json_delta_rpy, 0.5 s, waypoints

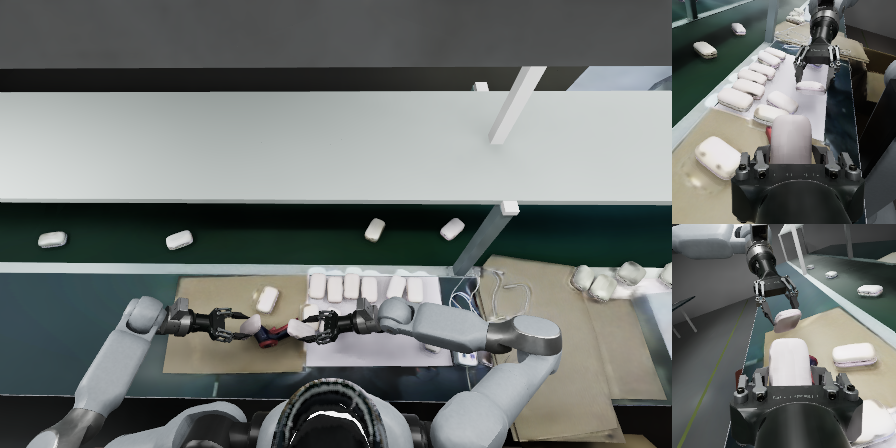R 284 114 157, -6 93 -36, 95 -6 -30, 57. L 293 279 161, 7 -79 -60, -95 -24 20, 57. Camera 35 -13 1306, 47 2 -88, 1 -100 -2

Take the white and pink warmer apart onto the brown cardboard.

{"right": {"position": {"x": -48.7, "y": 45.9, "z": -63.1}, "rotation": {"roll": -30.1, "pitch": -9.5, "yaw": 6.1}, "grip": 0.16}, "left": {"position": {"x": -15.8, "y": 83.1, "z": -67.7}, "rotation": {"roll": 32.1, "pitch": -0.4, "yaw": -12.1}, "grip": 0.15}}
